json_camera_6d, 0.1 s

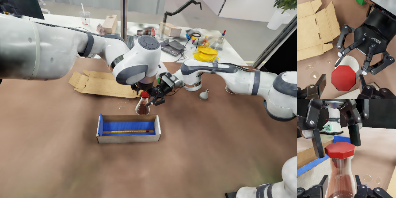R -21 14 817, -81 54 -23, -58 -67 47, 52. L -23 -22 762, -7 44 90, 94 33 -9, 63. Camera 717, 13 -63 -76
{"right": {"position": [-0.021, 0.014, 0.817], "rotation": [-0.096, -0.513, -0.853, -0.579, -0.668, 0.467], "gripper": 0.052}, "left": {"position": [-0.023, -0.022, 0.762], "rotation": [0.330, -0.838, 0.435, 0.941, 0.326, -0.086], "gripper": 0.063}}

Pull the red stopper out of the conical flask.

{"right": {"position": [-0.025, 0.012, 0.821], "rotation": [-0.094, -0.514, -0.852, -0.581, -0.667, 0.467], "gripper": 0.012}, "left": {"position": [-0.019, -0.024, 0.766], "rotation": [0.349, -0.838, 0.419, 0.936, 0.331, -0.116], "gripper": 0.064}}
